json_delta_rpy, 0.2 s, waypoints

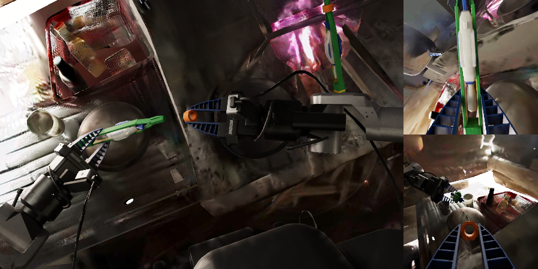R 380 -38 232, 41 88 -24, 90 -43 -2, 27. L 426 190 151, 59 -77 -25, -67 -29 -68, 28. Camera 183 9 1001, 19 -7 -98, -32 -95 0

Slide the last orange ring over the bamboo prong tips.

{"right": {"position": {"x": -11.5, "y": 1.9, "z": 42.1}, "rotation": {"roll": 1.8, "pitch": 5.9, "yaw": 4.0}, "grip": 0.00}, "left": {"position": {"x": -0.2, "y": 0.1, "z": -0.1}, "rotation": {"roll": 0.1, "pitch": 0.0, "yaw": 0.0}, "grip": 0.00}}
